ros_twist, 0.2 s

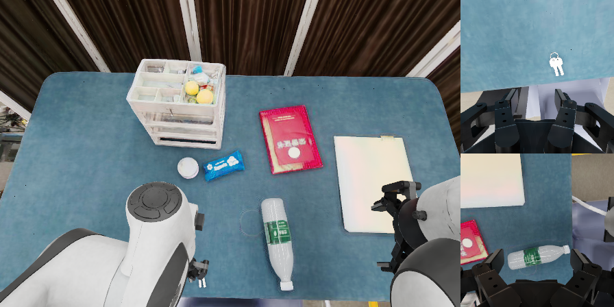R 328 -255 296, -3 0 -100, -100 2 3, 85. L 226 110 109, -33 3 -94, -7 -100 0, 49. Camera 275 -1 750, 37 3 -93, 9 -100 0

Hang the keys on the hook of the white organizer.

right_twist: {linear: {x: 0.000, y: 0.000, z: 0.000}, angular: {x: 0.00, y: 0.00, z: 0.00}}
right_gripper: {position: 0.085}
left_twist: {linear: {x: -0.044, y: -0.059, z: -0.082}, angular: {x: -0.01, y: 0.14, z: 0.65}}
left_gripper: {position: 0.046}
